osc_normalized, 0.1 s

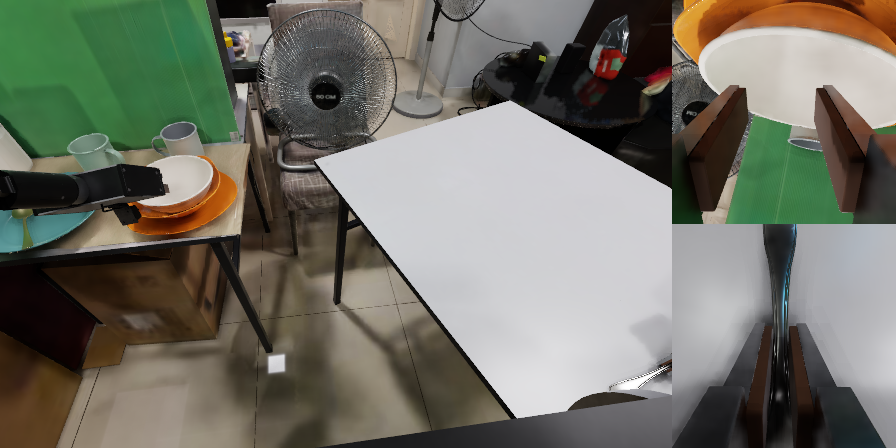R 241 -539 18, -17 75 -64, 98 22 0, 6. L 616 270 125, 73 -17 -66, 4 98 -20, 28. Base. Head -7 48. Camera 134 -8 521, 67 -8 -74, -12 -99 0

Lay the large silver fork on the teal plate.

[0.008, 0.005, 0.101, 0.000, 0.000, 0.000, 1.00, 0.003, -0.175, -0.007, -0.020, -0.025, -0.108, 0.24, 0.000, 0.000, 0.000, 0.000, 0.000]
